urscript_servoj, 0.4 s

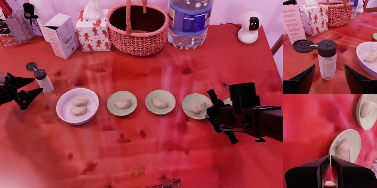R joints 9 113 63 -4 -15 70, 448 -177 22, 51 36 -78, 64 46 62, 5. L joints 25 133 85 2 63 43, 525 392 58, 67 -66 -34, -70 -71 0, 57. Camera 8 -18 708, 60 6 -79, 6 -100 -3
servoj([0.1527, 1.9783, 1.0985, -0.0621, -0.2625, 1.2192]) # right
rq_move(241) # right
servoj([0.4395, 2.3227, 1.4782, 0.0383, 1.0914, 0.7531]) # left
rq_move(90) # left

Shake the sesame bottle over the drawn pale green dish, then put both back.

servoj([0.1850, 1.7849, 0.8276, 0.0173, -0.2395, 1.2506]) # right
rq_move(255) # right
servoj([0.3750, 2.3950, 1.5330, 0.1319, 1.0364, 0.6535]) # left
rq_move(99) # left
